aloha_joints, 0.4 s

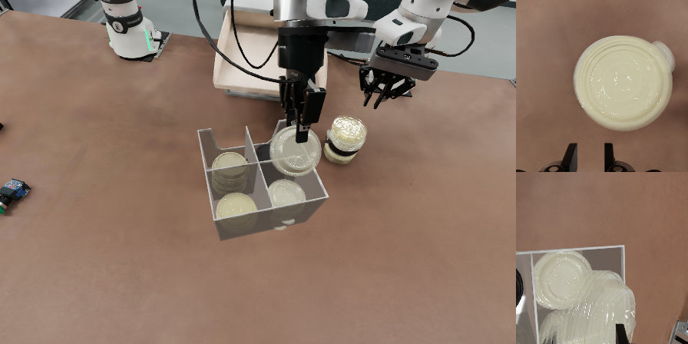R joints 53 41 -8 -69 -9 132 -56, 594 77 243, 39 14 -91, 86 30 41, 45. L joints -10 -12 -24 -148 -6 136 -14, 366 298 169, 0 0 -100, -24 -97 0, 24. Camera 932 5 567, -59 2 -81, -9 99 9
[-0.177, -0.210, -0.413, -2.576, -0.099, 2.379, -0.247, 0.27, 0.928, 0.719, -0.134, -1.204, -0.160, 2.309, -0.971, 0.51]

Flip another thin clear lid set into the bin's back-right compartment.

[-0.179, -0.218, -0.412, -2.579, -0.101, 2.371, -0.245, 0.27, 0.933, 0.738, -0.142, -1.180, -0.155, 2.307, -0.981, 0.08]
